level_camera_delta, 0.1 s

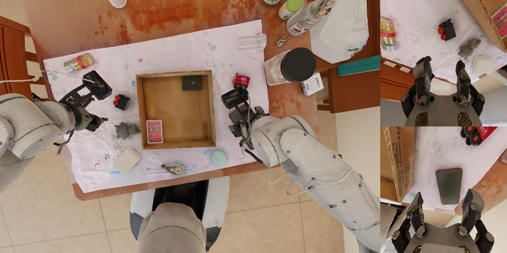R 177 628 -62, -5 100 8, 88 1 47, 98. L -290 588 -32, 6 100 5, 68 0 -73, 56. Camera 706, 0 99 -13, 100 0 0

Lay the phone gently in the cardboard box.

R518509488498496498501 L500504497498502503499
